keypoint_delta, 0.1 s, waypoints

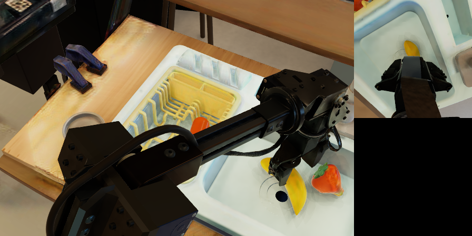R 163 520 309, 2 100 1, 83 -2 55, 46. Camera 597, 0 80 60, 100 0 0

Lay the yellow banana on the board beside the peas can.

R502510500492499498500501502
